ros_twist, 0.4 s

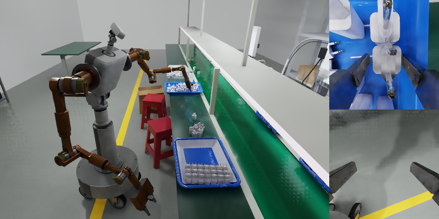R 605 -443 -189, 49 -2 -87, -1 -100 1, 84. L 555 908 37, 36 9 -93, 25 -97 0, 45. Base. Head 48 45. Camera 922 -1166 857, -28 85 -45, 95 31 0

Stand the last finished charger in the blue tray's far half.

right_twist: {linear: {x: 0.000, y: 0.000, z: 0.000}, angular: {x: 0.00, y: 0.00, z: 0.00}}
right_gripper: {position: 0.084}
left_twist: {linear: {x: 0.002, y: -0.004, z: 0.011}, angular: {x: 0.01, y: 0.00, z: -0.02}}
left_gripper: {position: 0.043}
cmd_vel: {linear: {x: 0.000, y: 0.000}, angular: {z: 0.000}}
head: {pan: 0.00, tilt: 0.00}
